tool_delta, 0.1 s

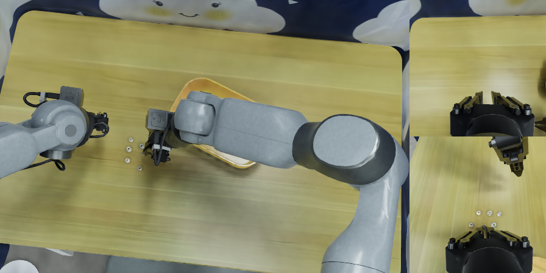R -139 1287 358, -43 90 1, 3 0 100, 8. L -246 1241 431, 5 91 42, 99 0 -12, 20. Camera 1333, 0 96 29, 100 0 0

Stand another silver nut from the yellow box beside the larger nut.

R504499516500500500494 L500500500500500500501
